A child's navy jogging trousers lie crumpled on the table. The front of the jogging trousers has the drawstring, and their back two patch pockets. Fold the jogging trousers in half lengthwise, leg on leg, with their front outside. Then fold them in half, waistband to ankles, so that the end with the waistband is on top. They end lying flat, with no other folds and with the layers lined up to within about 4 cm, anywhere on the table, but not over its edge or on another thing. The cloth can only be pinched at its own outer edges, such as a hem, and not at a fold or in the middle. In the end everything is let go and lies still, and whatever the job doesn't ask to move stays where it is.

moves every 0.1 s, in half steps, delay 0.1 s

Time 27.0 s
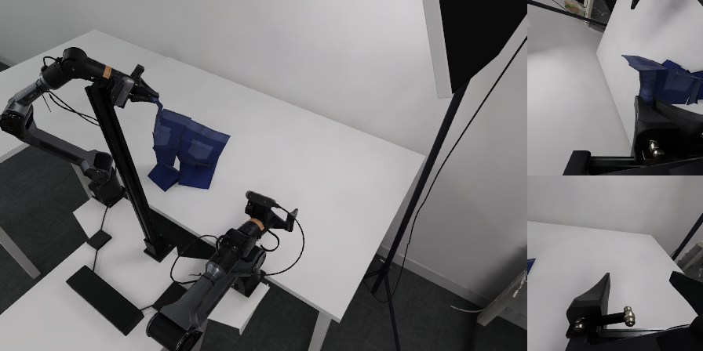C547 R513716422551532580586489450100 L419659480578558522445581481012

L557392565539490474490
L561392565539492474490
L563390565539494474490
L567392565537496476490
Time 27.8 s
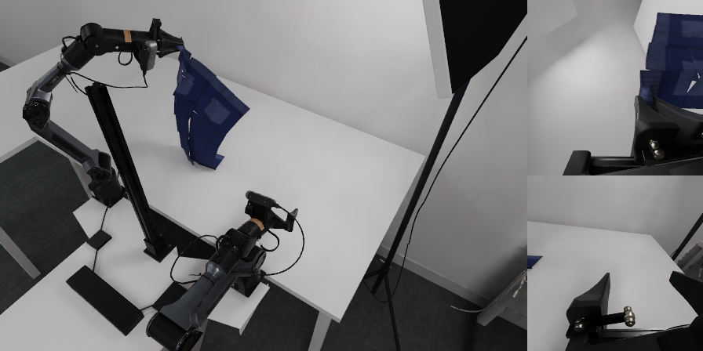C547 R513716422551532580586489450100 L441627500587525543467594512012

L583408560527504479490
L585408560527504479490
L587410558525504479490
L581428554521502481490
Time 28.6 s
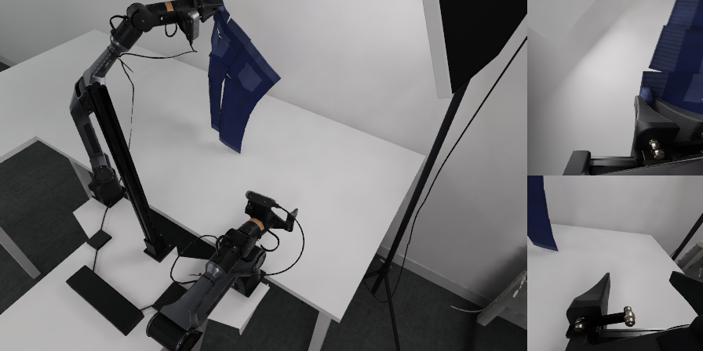C547 R513716422551532580586489450100 L468607517590501543483593533012

L550480538509498482490
L546486536507498482490
L536486530507498482490
L519482519505500486490
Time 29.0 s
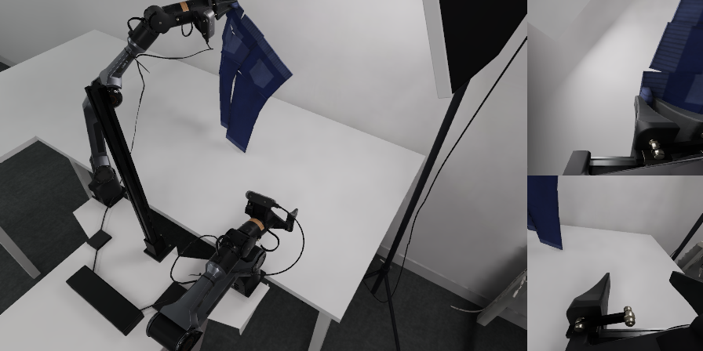C547 R513716422551532580586489450100 L478606522590494543489593536012

L513480515505500486490
L509480516505500486490
L509482516505498486490
L509484516505498488490
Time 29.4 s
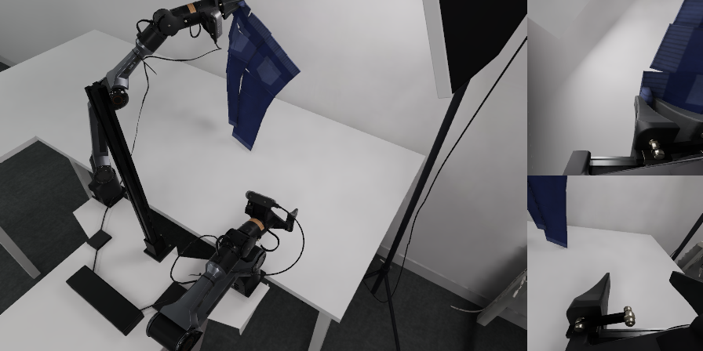C547 R513716422551532580586489450100 L482606525590488543495592538012

L509488516503498488490
L509488516503498488490
L509486514503498488490
L505488512504500490490
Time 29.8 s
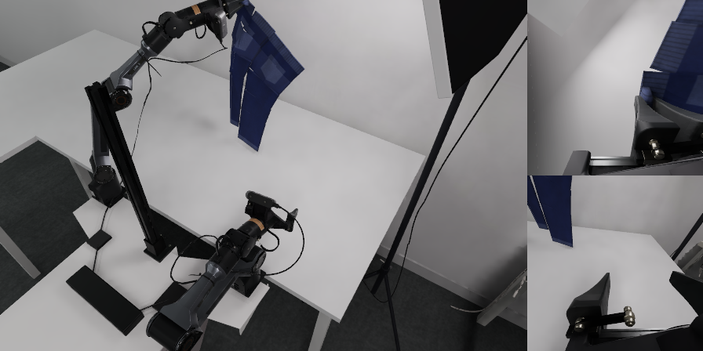C547 R513716422551532580586489450100 L485606527589482543499592539012

L500488510502500492490
L494486506502498494490
L492486506
L492486506
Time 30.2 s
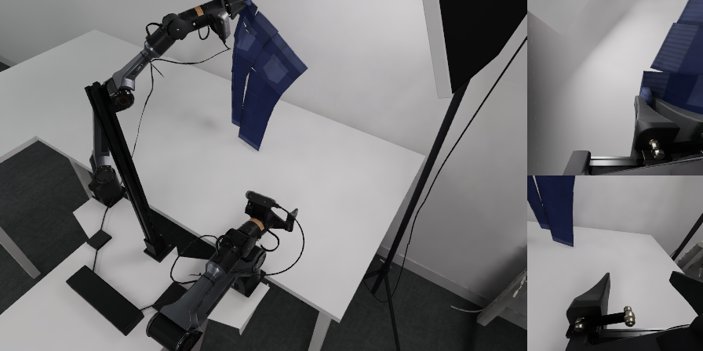C547 R513716422551532580586489450100 L487606527588481542501592539012

L490486506
L492488504
L494492504
L496496502
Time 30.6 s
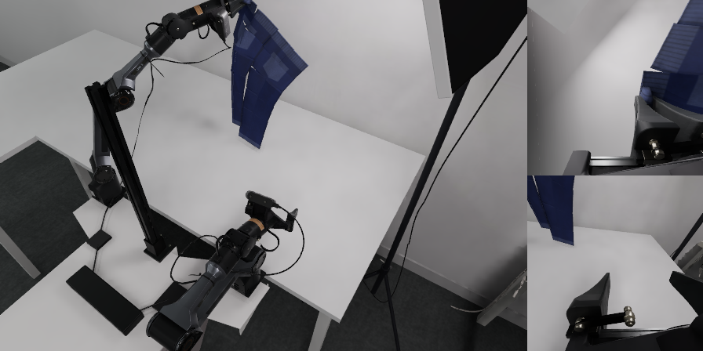C547 R513716422551532580586489450100 L486605528588479543503592540012

hold
hold
hold
hold
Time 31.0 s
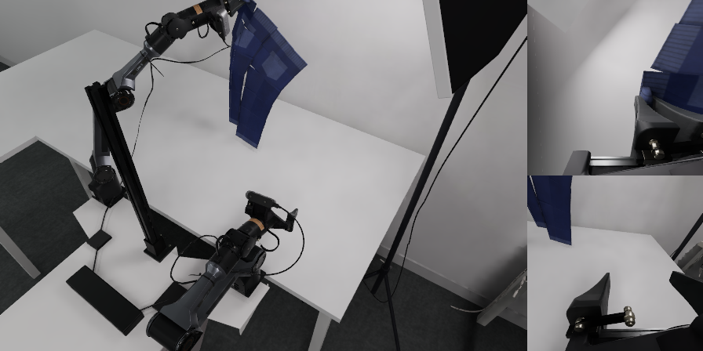C547 R513716422551532580586489450100 L486604528588478543503592540012

hold
hold
hold
hold
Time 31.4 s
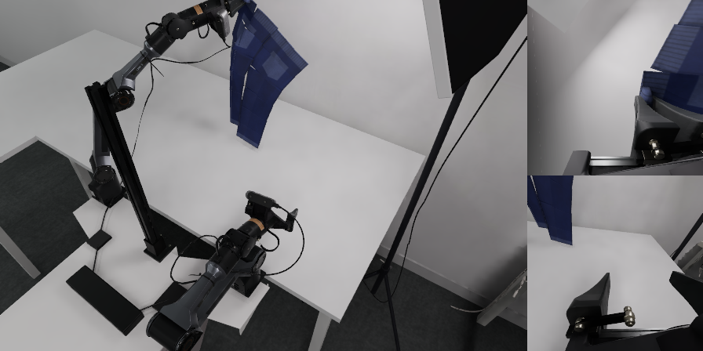C547 R513716422551532580586489450100 L486605528588479543503592540012

hold
hold
hold
hold
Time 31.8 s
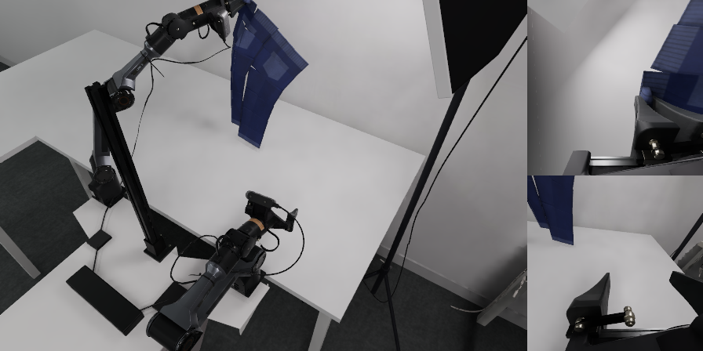C547 R513716422551532580586489450100 L486605528588479543503592540012

L498496500
hold
hold
hold
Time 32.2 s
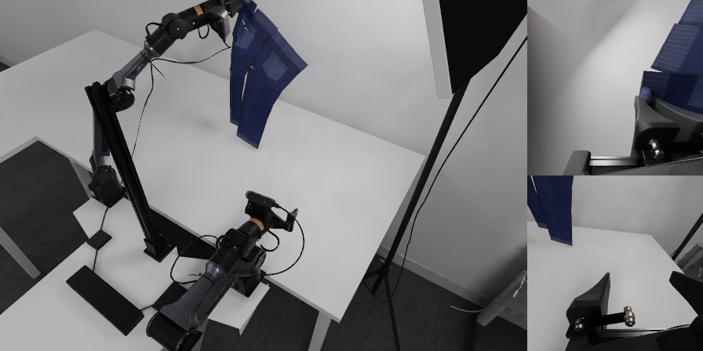C547 R513716422551532580586489450100 L486605528588479543503592540012

hold
hold
hold
hold
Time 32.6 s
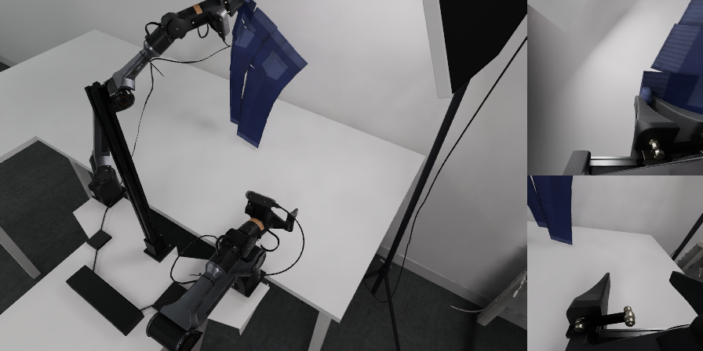C547 R513716422551532580586489450100 L486604528587478543503592540012

L502504500
L502506500
L504506500
L502504500
L502504500
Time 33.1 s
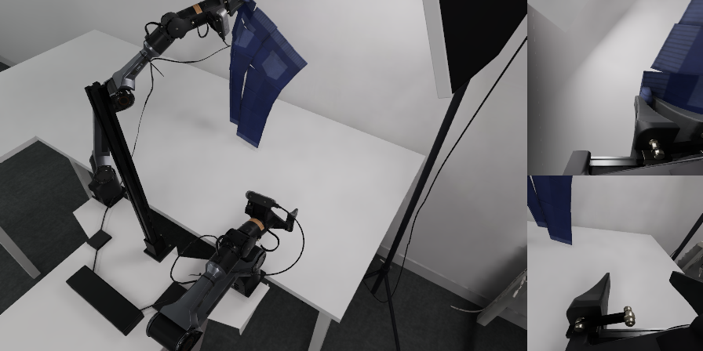C547 R513716422551532580586489450100 L486604528587478543503592540012

L502504500
L502504500
L502504500
hold
hold
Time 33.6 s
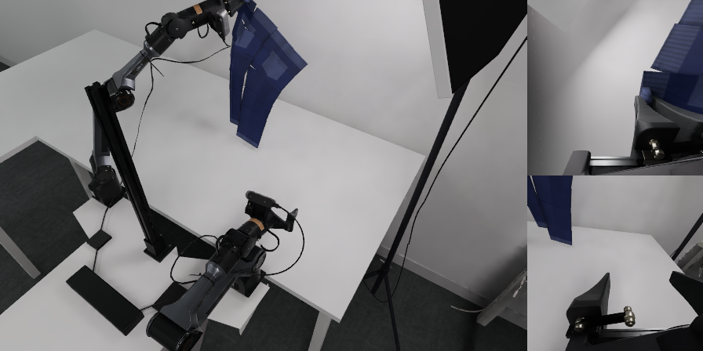C547 R513716422551532580586489450100 L486605528588478543503592540012

hold
hold
hold
hold
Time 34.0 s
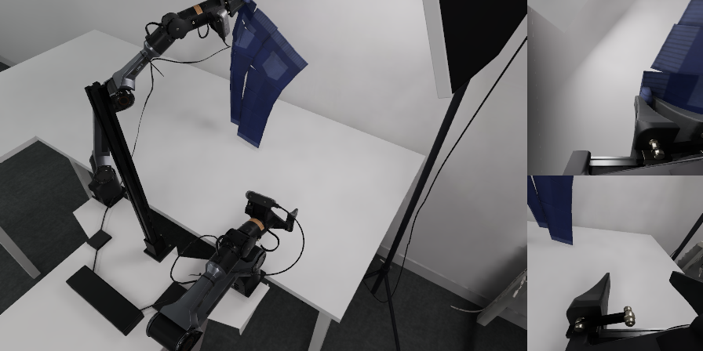C547 R513716422551532580586489450100 L486605528588479543503592540012

hold
hold
hold
hold
hold
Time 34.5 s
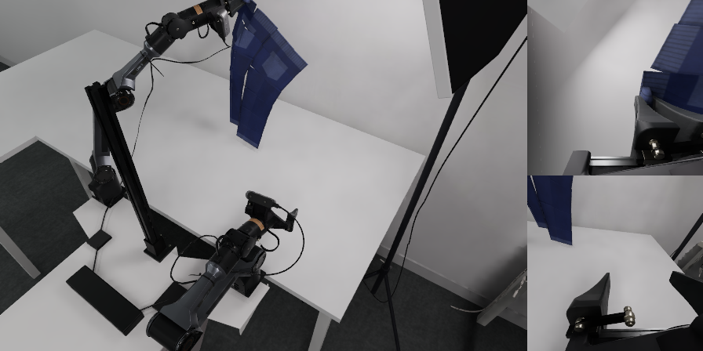C547 R513716422551532580586489450100 L486605528588479543503592540012

hold
hold
hold
hold
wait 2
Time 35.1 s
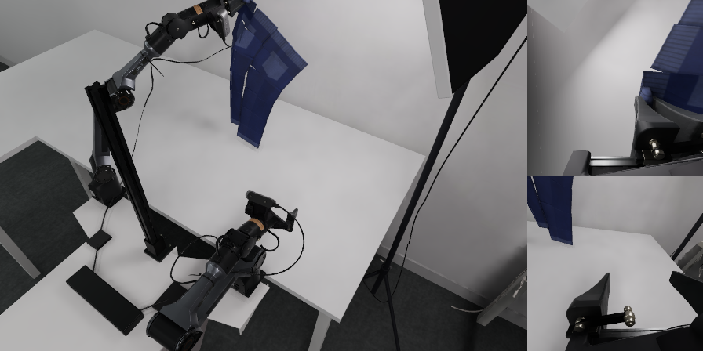C547 R513716422551532580586489450100 L486605528588479543503592540012

hold
hold
hold
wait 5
L473508489496500510490
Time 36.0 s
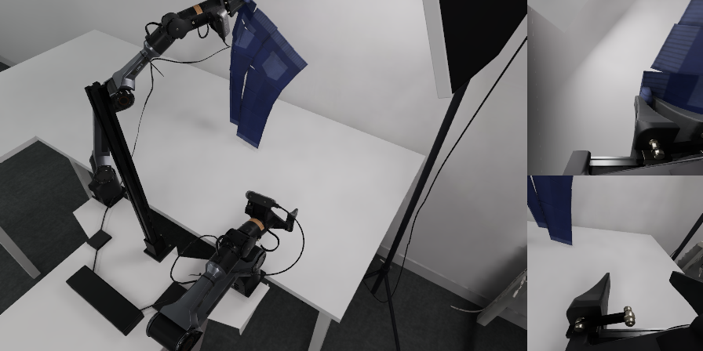C547 R513716422551532580586489450100 L486605528588479543503592540012

L447516477491500522490
L443516473491500524490
L439526471491498524490
L439540471491498524490
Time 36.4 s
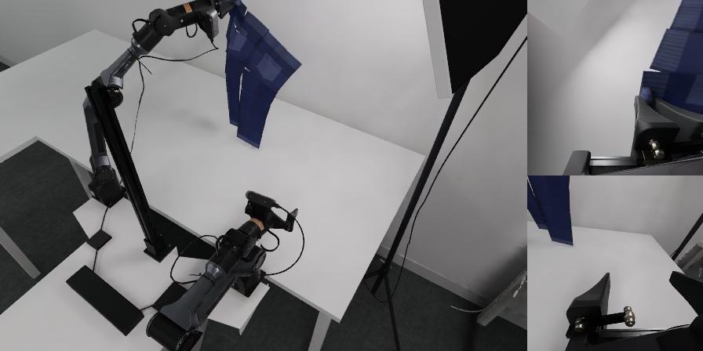C547 R513716422551532580586489450100 L478606524589488544494593536012

L451546476491496522490
L451552476491496520490
L449556474491494518490
L459552472493496516490
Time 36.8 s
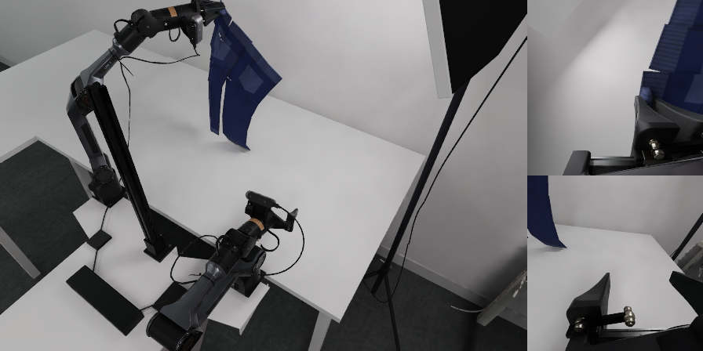C547 R513716422551532580586489450100 L467612520588501547483593531012

L456550470491496516490
L450554468491496516490
L454550470491496514490
L452550468491496514490
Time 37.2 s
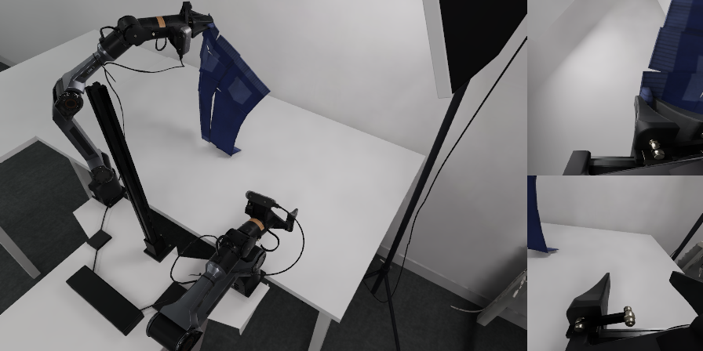C547 R513716422551532580586489450100 L458620515586510549474593526012

L448552466491494516490
L455548472493494514490
L451548472493494514490
L448552470491494516490
